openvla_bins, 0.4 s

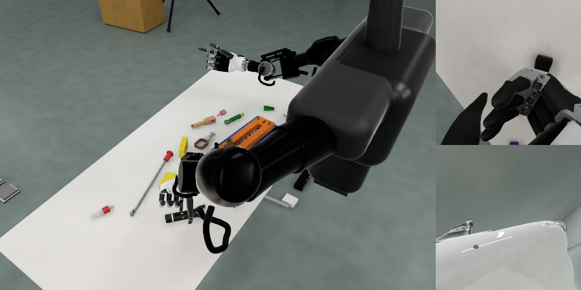R -50 -373 1318, -74 -48 -48, -48 -12 87, 96, tips -34 81 226, -22 195 195, -40 120 158, -60 125 150, -80 130 142. L -94 202 984, 20 83 52, -44 -40 80, 58, tips 36 106 226, 29 180 206, 41 123 159, 61 128 151, 82 134 144. Camera 841, 0 -76 -65

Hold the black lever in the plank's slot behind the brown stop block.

128 128 128 128 128 128 255 128 128 128 128 128 128 128 128 128 128 128 128 128 128 128 156 114 151 154 135 174 156 128 128 128 128 128 128 128 128 128 128 128 128 128 128 128
